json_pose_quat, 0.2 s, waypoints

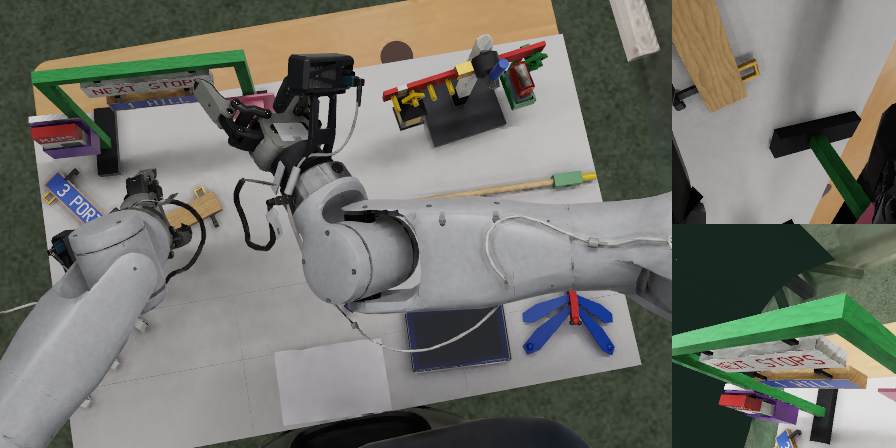R 546 74 320, 90 37 -20, 15 -73 -66, 115. L 479 220 97, 44 -4 -90, 89 16 43, 76. Camera 225 27 1186, 17 -3 -99, -17 -98 0
{"right": {"position": [0.546, 0.074, 0.320], "rotation": [0.340, -0.764, 0.136, -0.532], "gripper": 0.115}, "left": {"position": [0.479, 0.220, 0.097], "rotation": [0.186, 0.633, 0.740, 0.132], "gripper": 0.076}}

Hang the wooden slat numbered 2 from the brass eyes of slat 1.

{"right": {"rotation": [0.340, -0.763, 0.136, -0.532]}, "left": {"position": [0.476, 0.219, 0.087], "rotation": [0.133, 0.622, 0.767, 0.091]}}
